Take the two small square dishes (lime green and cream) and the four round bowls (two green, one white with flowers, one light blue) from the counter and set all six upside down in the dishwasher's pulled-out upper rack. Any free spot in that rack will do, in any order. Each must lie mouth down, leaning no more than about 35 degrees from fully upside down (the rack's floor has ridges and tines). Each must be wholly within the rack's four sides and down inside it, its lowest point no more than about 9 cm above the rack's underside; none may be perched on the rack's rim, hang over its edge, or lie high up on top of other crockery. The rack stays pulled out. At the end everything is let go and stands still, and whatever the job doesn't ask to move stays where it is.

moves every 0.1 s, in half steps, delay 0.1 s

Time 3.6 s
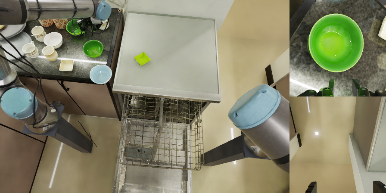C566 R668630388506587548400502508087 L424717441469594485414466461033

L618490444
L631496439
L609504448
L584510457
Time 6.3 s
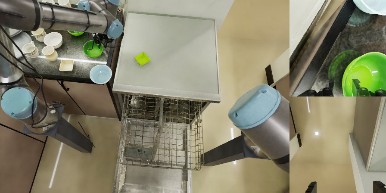C566 R668630388506587548400502508087 L441729430469594486414466461020

L497502499500500500481
L497502499500500500494
L497500499500500500495
L497500499500500500495
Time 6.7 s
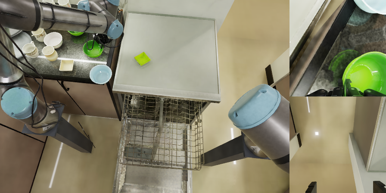C566 R668630388506587548400502508087 L441729430469594486414466461006

hold
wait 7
R493502498500496500460 L497494499
R487506499500492500460 L497486499
R462516495501480497460 L499464498
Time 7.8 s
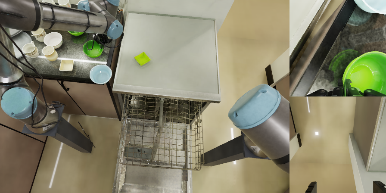C566 R668630388505587548400502508087 L441729430469594486414466461006

R437528492500468496490 L499442498
R398544485503448490460 L509410496
R368558480504432488466 L516384492499496496495
R339572471505416485481 L542372482498490490495
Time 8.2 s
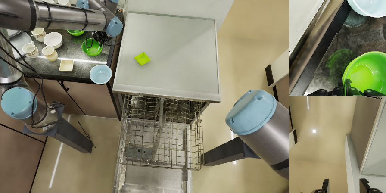C566 R657634387499587549401505488045 L441720429469594485415466461006

R320582461507406485485 L564366471499482485495
R309590455509398484488 L601388462502472478495
R303594449511394483500 L631410456504464471495
R300594446511394483500 L663450455510454464495
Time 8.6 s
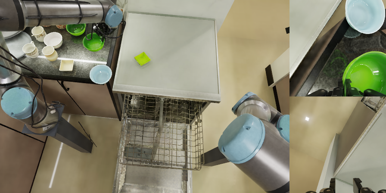C566 R638643383486586549412511455032 L450708426476596483416471454006

R298594447511394483500 L685482457514448458495
R298594447511398483500 L703510459516442453495
R297592449509400484500 L711530458518438451495
R296590443509404484500 L714536450514436446495
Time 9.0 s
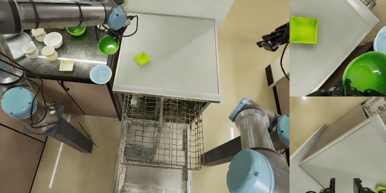C566 R610656376470586542444520419032 L476707420500599488427492432006

R297588438507408485500 L715538442508434443495
R301586428508412486500 L713528423500432438495
R304584418508414486500 L707518408492432434495
R307584415508414486500 L697502388483434432495
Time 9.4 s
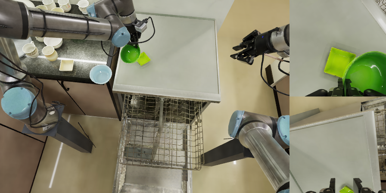C566 R589665370462586533475525406032 L499711414524597494446508416006

R311584414510414486500 L687488373475436428495
R314588421510408486500 L667474359467442429495
R317592429510404486500 L649464351461448431495
R323596441510404486500 L618460361459458438495
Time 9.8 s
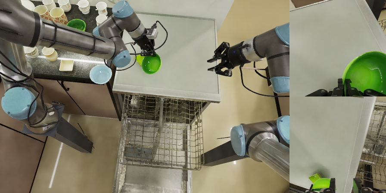C566 R564677360457588519517529406032 L523709397556583494476509403006

R330598452509404484500 L595458372462466446495
R350588461510414486500 L565466400470476460495
R369580466508424488500 L542472426477484473495
R403562475507444491500 L525482454485490482495
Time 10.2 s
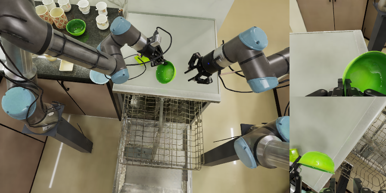C566 R547686355457590508549530418032 L532706385570571492488500401006

R429546482504458494500 L513490473490496491495
R455530489503474497500 L508494486496498495495
R474516493501486497500 L503496492
R486508497502492499500 L502498495
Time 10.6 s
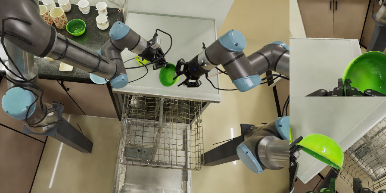C566 R539692353459591502562530427032 L534704382573568491490497401006

R493504498
hold
hold
hold
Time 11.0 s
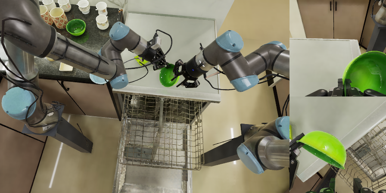C566 R538692353459591502563530429032 L534704381573567491490497401006

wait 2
R501506502
R499512503
R495532508499500503500
R492550514498500505500
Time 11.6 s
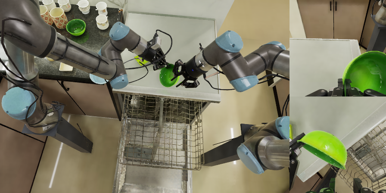C566 R538693353459591502563531429032 L534704381573567491490497401006

R489562515498502505500
R485570516498502505500
R484566515
R485560510
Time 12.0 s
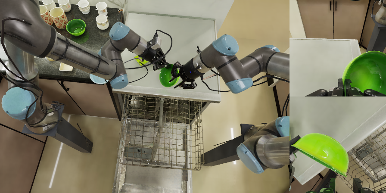C566 R536701355457590502563531429032 L534704381573568491490497401006

R488546507499500503468
R489534504499500503468
R492522501498500501468
R496512500
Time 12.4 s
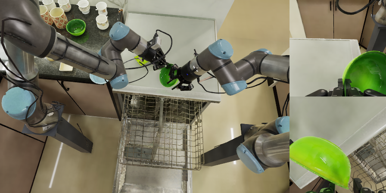C566 R535706356456590502562532428024 L534704381573568491490497401006

R498506501500500500476
R498502501500500500489
R499500503500500500491
R499500503500500500491
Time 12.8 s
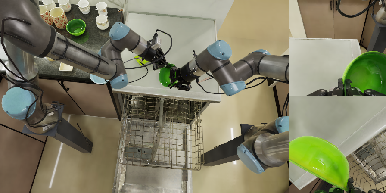C566 R535707356456590501562531428009 L534704382573568491491497400006

R501500502500500500491 L499498498499500498527
R501498502 L497498499499500498527
R501498502 L496496500499500498527
L494494500498500501527
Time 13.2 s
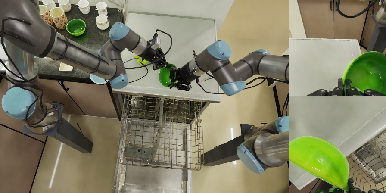C566 R535707356456590501563531428009 L534704381574567491490497401017

R503500501 L484486502498500501516
R505504502 L476478505
R512514498501500497491 L460468507
R518526491502498495491 L448458509
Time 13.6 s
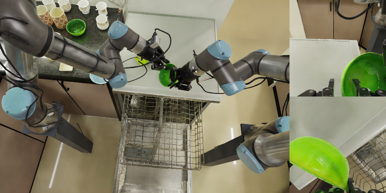C566 R535707356457590501563531429009 L531701382573567490490497401033

R528546468504492483491 L430460518498498507500
R534562449509486473491 L416464526499498513500
R540578414514476458491 L393484541493496526500
R543586387520468445491 L377502553491496538500
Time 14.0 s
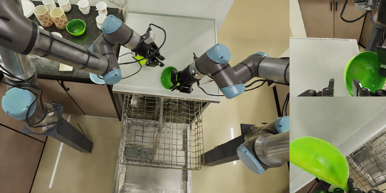C566 R538713352463593502567528432009 L523697384571570491491496400033

R548586368529462435491 L351522563485496551500
R553584358537456428491 L331534569480494561500
R555586368544454425491 L312534563474494566500
R556586382547452426492 L296532554468494568500
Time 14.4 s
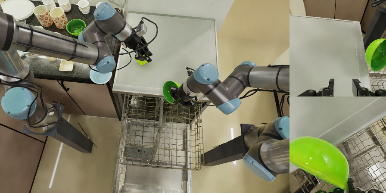C566 R544723336489599510583514447008 L505700392555583487495488401033

R556604410548452430492 L288520538465494567500
R553620437546454435492 L282510523462494564500
R555644464543456439492 L286506511462494557500
R556664483539460440492 L293506502462494553500
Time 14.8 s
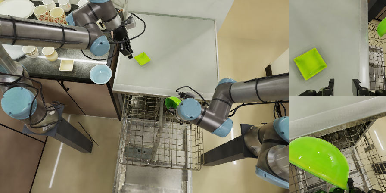C566 R551737326514595529594497465008 L480703397531592475503473404033

R563674502536462443492 L311522499468496544500
R568676515534462444492 L327536500471496537500
R572666531532464445492 L350556504478498528500
R573654545532464445492 L369570509483498523500
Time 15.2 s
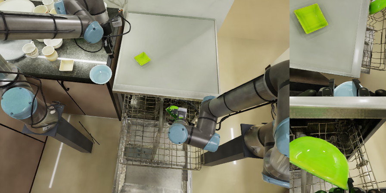C566 R559760327531582548595476480008 L456707397514592463511461408033

R572638560532466445492 L391574512487498518500
R573626573531466446492 L410572511490498514500
R570616582531466446492 L434558508494500511500
R570610587531466446492 L453544505497500508500
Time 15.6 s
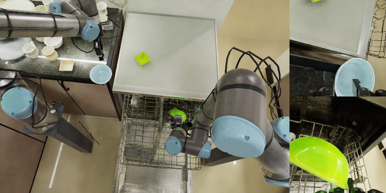C566 R567776335540566563589456489008 L444715398508591459514458410033

R568604588529468446492 L472530504
R564598585529470448492 L484518502
R556586575525474454492 L490512502
R550574564522478462492 L494508500
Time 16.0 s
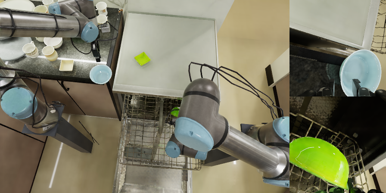C566 R574786345543551574580441493008 L442717399507591459514458410033

R539556547516484470492 L496506501
R528540534511488479492 L498504501
R519524521508492486492
R511514511503496492492
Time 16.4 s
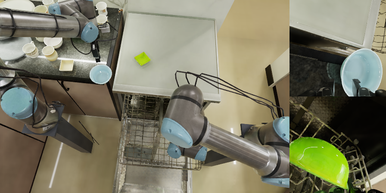C566 R578793350544540581573432494008 L442717399507591459515458410033

R506508504
R503504503
hold
hold
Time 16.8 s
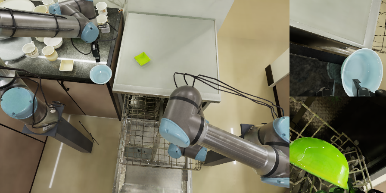C566 R579794351544539581572431495008 L442718399506591458515458410033

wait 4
R499504498 L501504497
R497508499 L502508495
R496520500 L506524487
R496532500 L509538479
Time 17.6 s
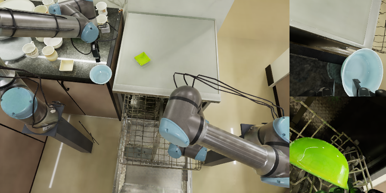C566 R579794351544539581572431494008 L442718399507591459515458410033

R496538500 L510550475
R496542500 L510556470
R497536499 L509554473
R497528499 L507550474
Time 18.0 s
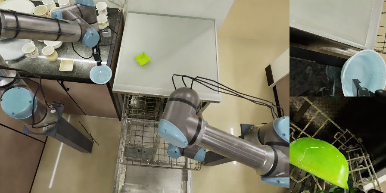C566 R578799351544539581572431494008 L443725395507591459515458410033

R496518495501498502520 L505540479
R495510491501498502520 L502530484
R488500479501498502520 L501520491500500500468
R483494468500500500520 L500512494500500500468
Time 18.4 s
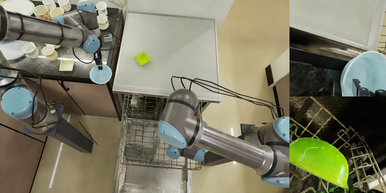C566 R578801350543539581572431495018 L443729394507591459515458410033

R476484454498500501517 L500506496500500500468
R470474445 L501504497
R468452437488500507500 L501502497498500501481
R466434434477500513500 L501502497498500501494
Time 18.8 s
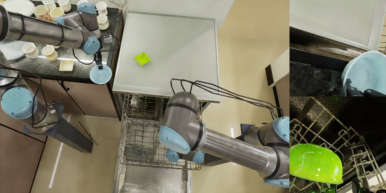C566 R575798344543541581573432496028 L444729393507591459515458410006

R469416437465500520500 L499502498500500500494
R471404440454500524500 L500500500500500500494
R475414452457500523500
R481430462465500520500
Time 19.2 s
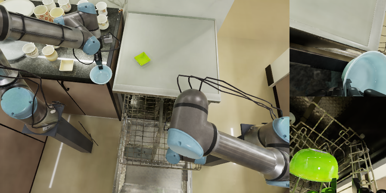C566 R571789338540555574578437505028 L444729393507591458515458410006

R487452477475500514500
R492472486486500508500
R495484493493500505500
R499492496
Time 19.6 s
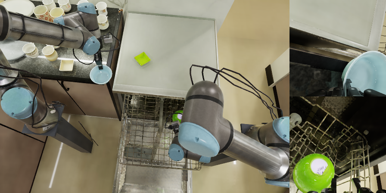C566 R570784335537563568581442510028 L444729393507591458515458410006

R499496498
hold
hold
hold
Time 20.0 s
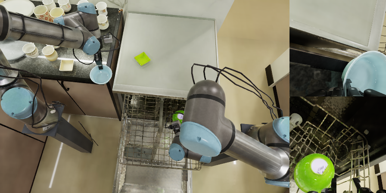C566 R570783335536564568581443511028 L444729393507591458515458410006

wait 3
R496494500498500501500 L498494501
R491488499497502503500 L498488501
R478466498494508511500 L504468499
R466446496489514517500 L512450498501500497494
R448410494483522528500 L537426497502500493494
R434380491480528538500 L560408494505502490494
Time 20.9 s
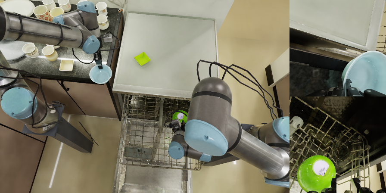C566 R567778335535568564585447509028 L444726393507591458515458410006

R426348490473536547500 L599406495508502482494
R421326489469544554500 L629408496512502476494
R420310492465548560500 L663428500516504470494
R423300495463552566500 L686446506521504464494
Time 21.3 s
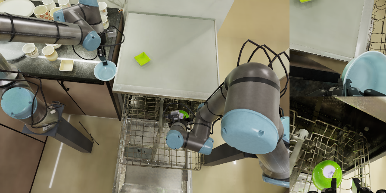C566 R557760334529581551594466500028 L456715392513591462511460409006

R429294499462554568500 L704464508524506457494
R435290503461556571500 L715480508527506453494
R443288507461556571500 L721486501527506447494
R449288511461554571500 L723488496528506444494
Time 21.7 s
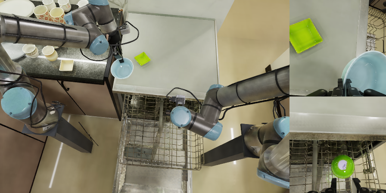C566 R549736334513594531598493481028 L481712393529591471502469405006

R454296526461554571500 L724482481525506441494
R460306541461554573500 L721476467523508438494
R464326563463554572500 L711470452521508438494
R467344583463554572500 L700464441519508437494
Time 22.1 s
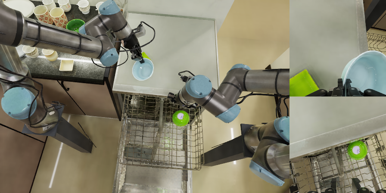C566 R542710338486598513588518455028 L511710390553583480492481402006

R474372589467548564500 L670464440515508443494
R477394592470542556500 L644464441513508450494
R484422575478532543500 L606470453509506462494
R489444560484522532500 L576476464506504472494
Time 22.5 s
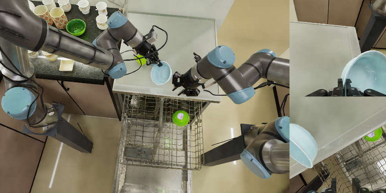C566 R540696349464593505572531438028 L529706383568571482486489402006

R493464539491514521500 L547484478504502481494
R496480523496508512500 L527490487502502489494
R498488511498504505500 L515494494
R498494507 L507496497
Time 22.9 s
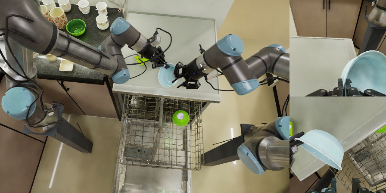C566 R539693352459591504567534434028 L533705381572567482484491402006

R500498504 L504496500
L503496501
L503496501
hold
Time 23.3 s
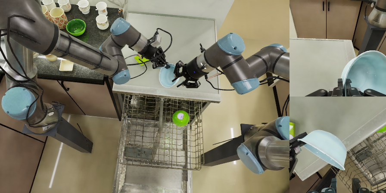C566 R539693353458591504567534433028 L534704381573566482484491402006

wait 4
R500506500
R499512503
R495532510503498501500
R493550515503496503500
R488562519
